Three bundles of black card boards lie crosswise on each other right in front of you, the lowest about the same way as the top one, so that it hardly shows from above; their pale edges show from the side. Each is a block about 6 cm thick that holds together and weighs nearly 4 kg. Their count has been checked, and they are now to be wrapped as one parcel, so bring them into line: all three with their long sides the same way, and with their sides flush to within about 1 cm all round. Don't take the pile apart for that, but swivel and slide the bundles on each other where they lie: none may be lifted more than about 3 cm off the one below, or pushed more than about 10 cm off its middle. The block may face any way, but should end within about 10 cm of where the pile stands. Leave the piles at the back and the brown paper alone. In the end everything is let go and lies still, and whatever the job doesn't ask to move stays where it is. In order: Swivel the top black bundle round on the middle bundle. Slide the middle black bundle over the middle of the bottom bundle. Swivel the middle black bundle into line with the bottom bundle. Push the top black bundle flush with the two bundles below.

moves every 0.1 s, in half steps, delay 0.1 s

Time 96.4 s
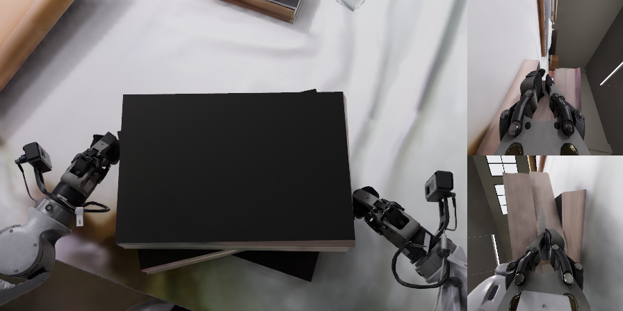C575 R553693284431519570514598487000e580662165 L441694312547514587506401512000e362637217

R500500500500500500500 L500500500500500500500
R500500500 L500500500
L499502490
L500502492
L498502494
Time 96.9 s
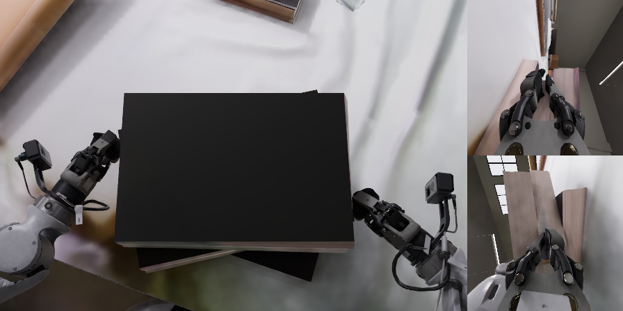C575 R552693283431518570514598487000e580661165 L441694312547514587506401512000e362637217

hold
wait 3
R506500500 L493500498
R513500502 L486500496
R511510509500502500500 L489512493500498500500
R509518514 L495522489500496500500
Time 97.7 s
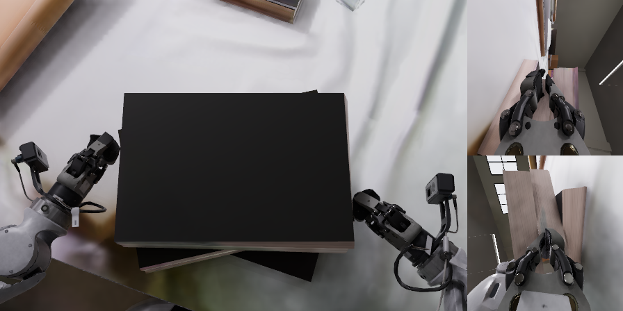C575 R554693283430518569513598487000e580661165 L439694311547513587506401511000e362636217

R502520514 L498524488
R502512512 L498514494
R501508510 L501512496500496500500
R500510508503502501500 L503512495
R499512509 L505514494500496500500
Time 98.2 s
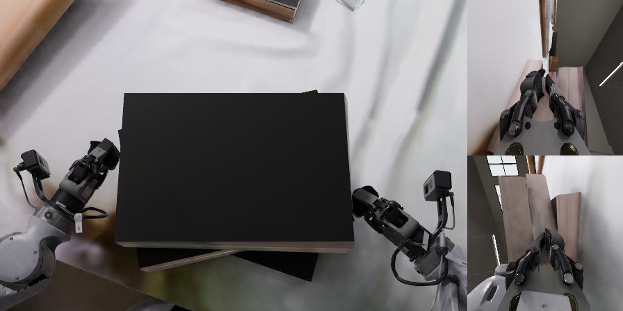C575 R553697286431517570513598488000e579663168 L439698309545513589506401512000e363639215

R497514509 L503514497
R499512509 L505514494500496500500
R500508508 L501510497
R502504506 L501506497
R501500504
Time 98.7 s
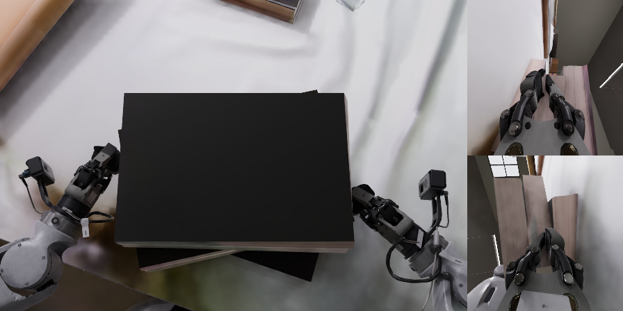C575 R553699287431517570512599488000e578663169 L439700308542513590506401511000e365642213

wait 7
R498502501498502501500 L504498505
R492502502 L507496508498500501500
R487502498 L506498506
R486502496 L508496504
R487500493500498500500 L507498502
